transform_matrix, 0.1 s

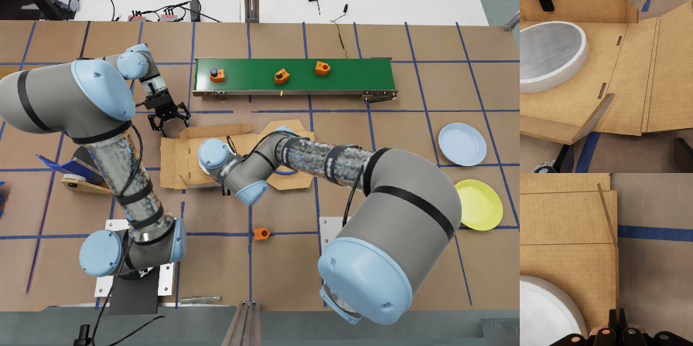R 245 72 39, 2 0 -100, -100 -9 -2, 4. L 448 271 16, -69 -32 -65, -34 94 -10, 88. Camera -30 -29 987, 31 -1 -95, -1 -100 1
right matrix: 0.090 -0.996 0.023 0.245 -0.996 -0.090 -0.004 0.072 0.006 -0.022 -1.000 0.039; gripper: 0.004
left matrix: -0.638 -0.341 -0.690 0.448 -0.155 0.935 -0.319 0.271 0.754 -0.096 -0.649 0.016; gripper: 0.088

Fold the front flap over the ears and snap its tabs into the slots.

right matrix: 0.092 -0.996 0.022 0.245 -0.996 -0.092 -0.003 0.072 0.005 -0.021 -1.000 0.039; gripper: 0.000
left matrix: -0.606 -0.382 -0.697 0.437 -0.154 0.917 -0.368 0.257 0.780 -0.116 -0.615 0.016
